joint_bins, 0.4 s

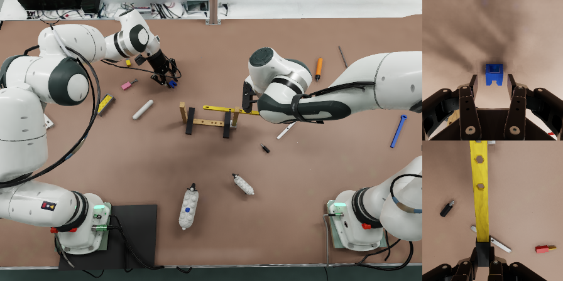R joints 49 8 -3 -128 -13 121 -30, 354 -225 151, -5 -32 -95, 99 -11 -1, 18. L joints -13 51 -9 -84 -24 120 -54, 587 210 23, -33 -38 -86, 76 -65 0, 46. Camera -85 30 1055, 34 0 -94, -1 -100 0

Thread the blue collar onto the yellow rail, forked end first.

128 129 128 128 128 128 128 1 128 129 128 128 128 129 128 133
